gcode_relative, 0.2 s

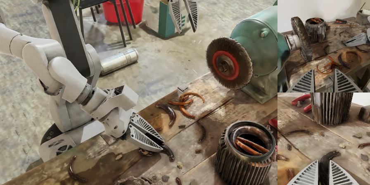R 646 -106 17, 55 54 -64, 70 -72 0, 19. L 430 174 180, 74 -37 -56, -45 -89 0, 39. Base. Camera 1092 -491 770, -59 42 -69, 58 81 0

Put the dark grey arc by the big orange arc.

T1 G91 G1 X0.7 Y0.6 Z4.3 A0.3 B-0.1 C0.0 S14.4
T2 G91 G1 X0.0 Y0.0 Z0.0 A0.0 B0.0 C0.0 S40.2
